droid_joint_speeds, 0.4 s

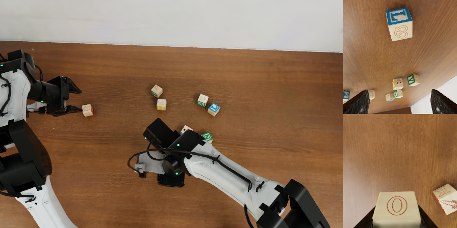R joints 47 104 77 -53 -8 -40, 231 45 100, -1 20 -98, 100 -2 -2, 30. L joints 22 128 109 -69 34 -75, 441 333 118, 24 -52 -82, 97 18 17, 61. Camera 37 26 906, 43 1 -90, 5 -100 1

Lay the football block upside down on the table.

[0.16, 0.32, 0.28, -0.24, 0.24, 0.04, 0.82, -0.03, 0.33, 0.47, -0.25, -0.23, -0.27, 0.40]
